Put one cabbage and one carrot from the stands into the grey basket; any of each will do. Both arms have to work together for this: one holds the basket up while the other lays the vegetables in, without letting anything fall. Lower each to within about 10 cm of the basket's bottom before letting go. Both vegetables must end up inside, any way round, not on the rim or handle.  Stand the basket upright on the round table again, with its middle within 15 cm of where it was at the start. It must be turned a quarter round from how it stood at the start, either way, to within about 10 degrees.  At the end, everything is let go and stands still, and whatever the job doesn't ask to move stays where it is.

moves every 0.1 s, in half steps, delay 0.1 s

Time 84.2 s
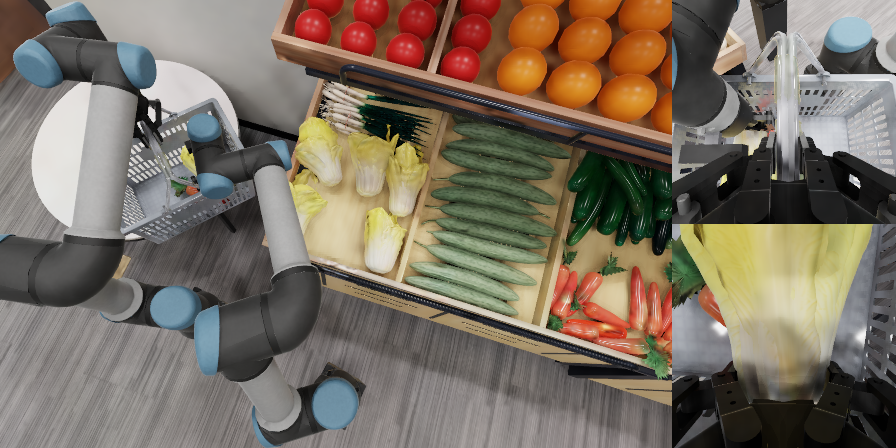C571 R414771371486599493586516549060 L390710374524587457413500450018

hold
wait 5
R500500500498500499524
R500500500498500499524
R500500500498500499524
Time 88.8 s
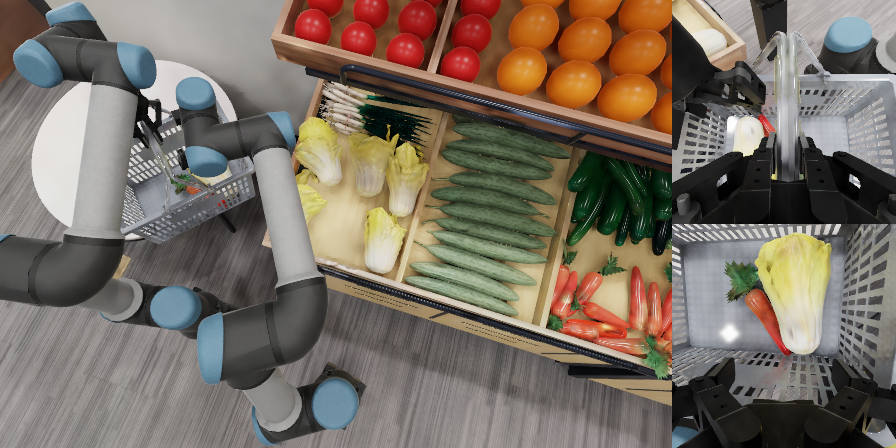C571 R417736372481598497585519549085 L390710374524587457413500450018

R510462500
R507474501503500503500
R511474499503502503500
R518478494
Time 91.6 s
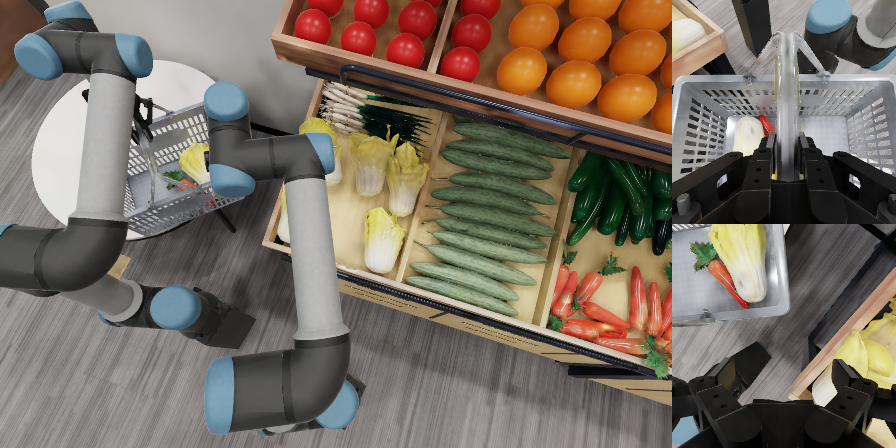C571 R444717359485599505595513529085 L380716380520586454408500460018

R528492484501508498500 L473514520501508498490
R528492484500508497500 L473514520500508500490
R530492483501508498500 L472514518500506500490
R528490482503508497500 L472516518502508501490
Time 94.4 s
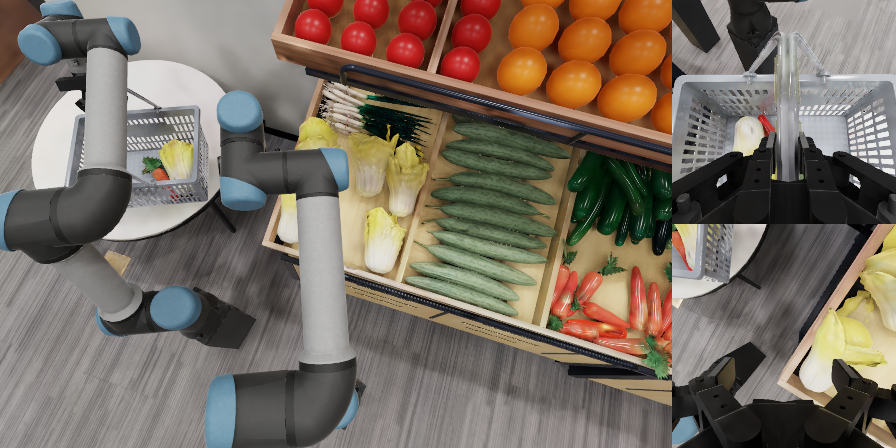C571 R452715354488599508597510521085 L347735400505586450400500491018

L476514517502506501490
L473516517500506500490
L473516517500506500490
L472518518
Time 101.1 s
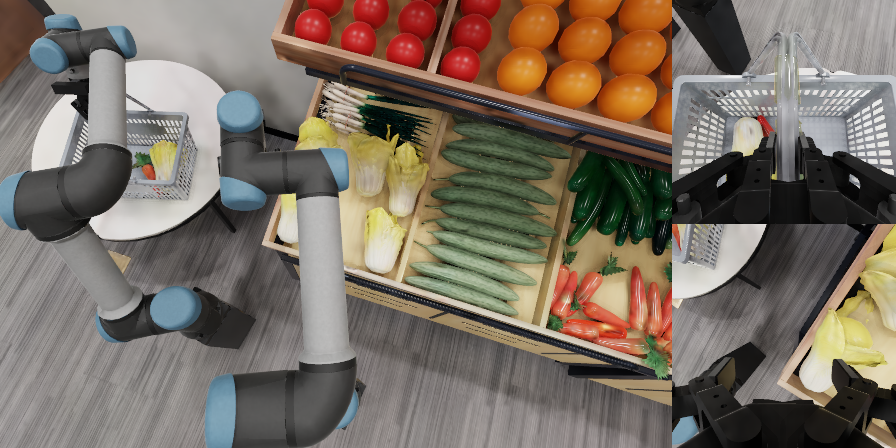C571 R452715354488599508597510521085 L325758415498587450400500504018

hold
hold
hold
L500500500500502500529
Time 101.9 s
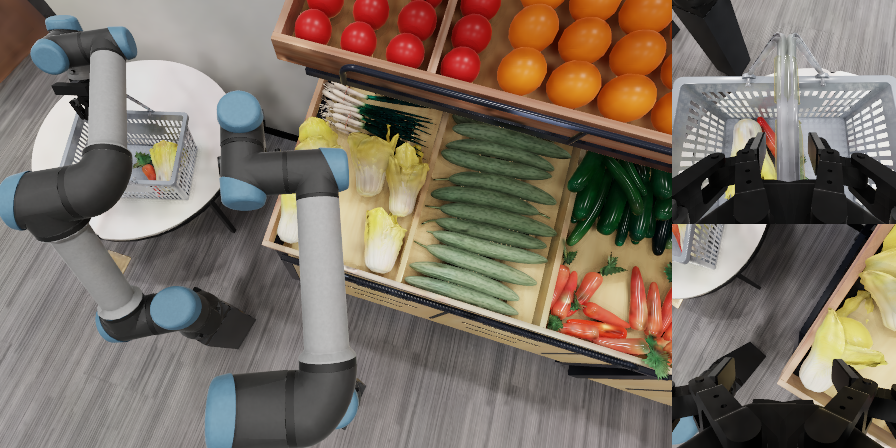C571 R452715354488599508597510521085 L325758415497587450400500505047

L500498500
hold
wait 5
L501462508506500499512
L500424516514500499512
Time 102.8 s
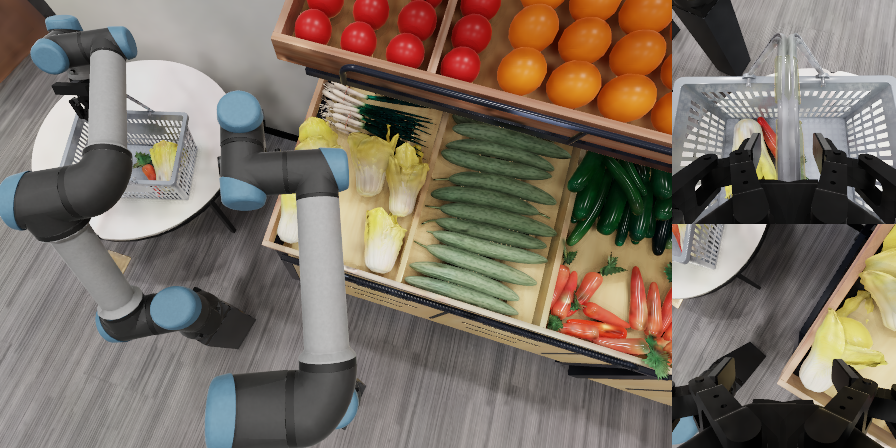C571 R452715354488599508597510521085 L325757415497587450400500505047

L501394521520500498525
L500394518520500498514
L500394518518500500525
L499394520518500500514
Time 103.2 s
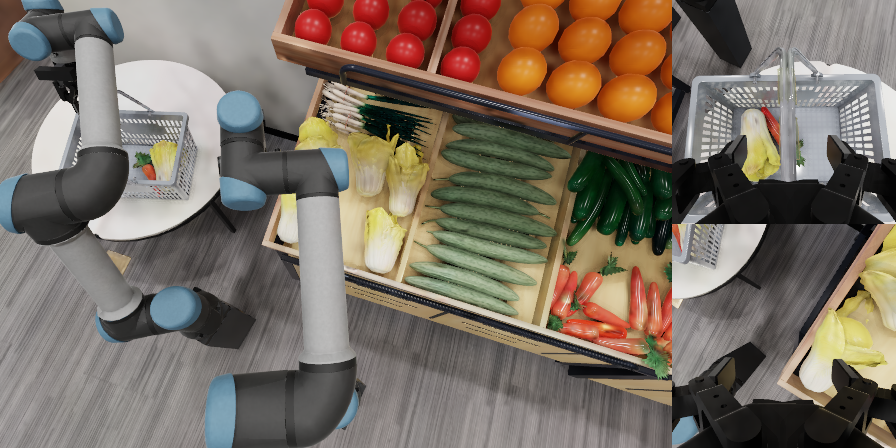C571 R452715354488599508597510521085 L326738419498592461400500505073

L498430512511500499513
L499470504
hold
L497504500
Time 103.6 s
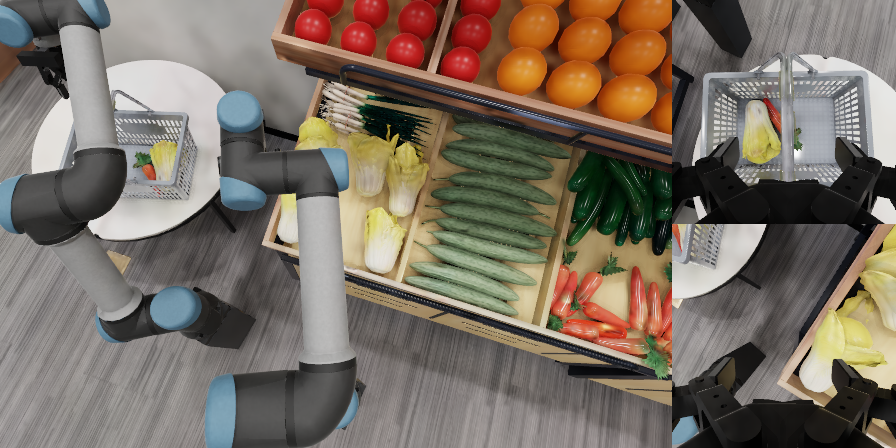C571 R452715354488599508597510521085 L326729420498594466400500506085

L497504500
L497504500
hold
hold
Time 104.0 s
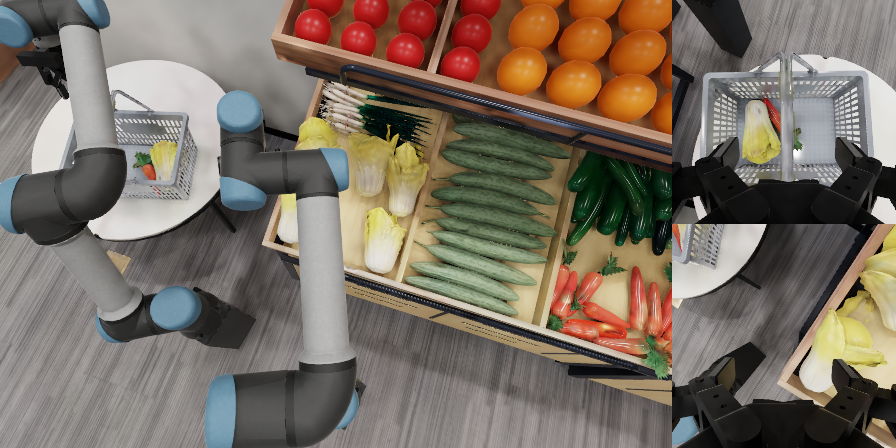C571 R452715354488599508597510521085 L325729420498594466400500505085

hold
hold
hold
hold
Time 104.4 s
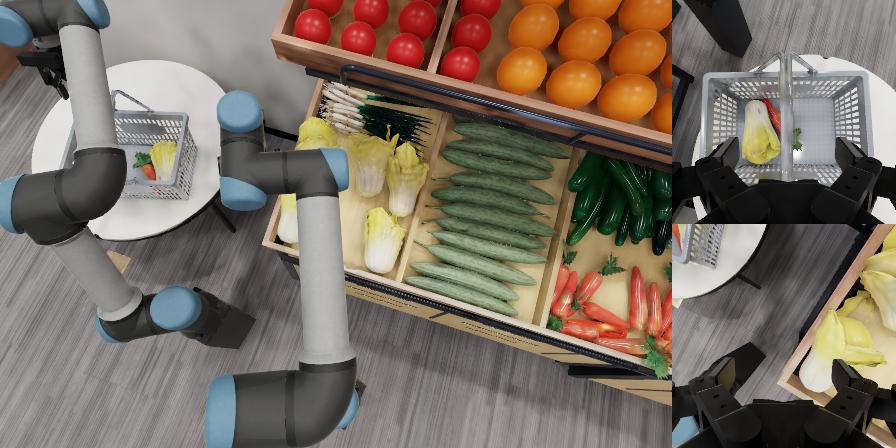C571 R452715354488599508597510521085 L325730420498594466400500505085

hold
hold
hold
hold
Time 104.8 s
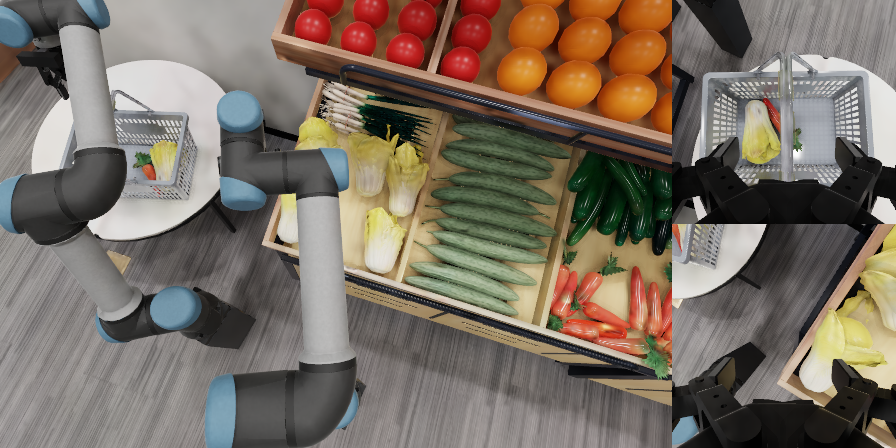C571 R452715354488599508597510521085 L325730420498594466400500505085

done
